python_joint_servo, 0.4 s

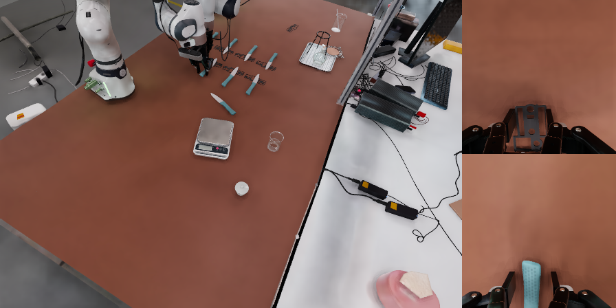R joints 44 15 4 -154 -24 175 160, 259 -186 15, 9 7 -99, -99 -3 -9, 47. L joints -38 45 -36 -106 38 141 84, 203 -72 12, -2 -3 -100, -2 100 -3, 41. Camera 866 -1163 848, -21 55 -81, 88 46 8
right.servo_j([0.776, 0.261, 0.068, -2.689, -0.416, 3.054, 2.790])
right.gripper.move(0.047)
left.servo_j([-0.666, 0.791, -0.621, -1.854, 0.657, 2.459, 1.472])
left.gripper.move(0.041)

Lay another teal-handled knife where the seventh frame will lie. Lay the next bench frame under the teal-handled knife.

right.servo_j([0.759, 0.245, 0.083, -2.695, -0.413, 3.044, 2.790])
right.gripper.move(0.046)
left.gripper.move(0.001)
